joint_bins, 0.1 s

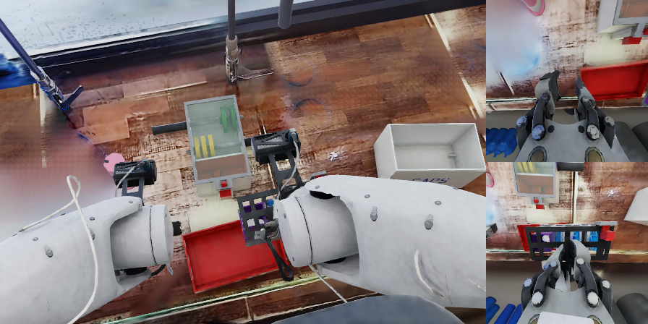R joints 76 -84 -53 -120 104 36 12, 376 -80 208, 39 0 -92, 2 -100 1, 8. L joints -53 -65 55 -117 -74 38 -16, 404 153 123, 29 1 -96, -7 -100 -3, 27. Camera 188 38 898, 37 -8 -92, -21 -98 0

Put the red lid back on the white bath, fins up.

131 134 121 126 120 126 133 0 132 130 122 116 112 137 154 56
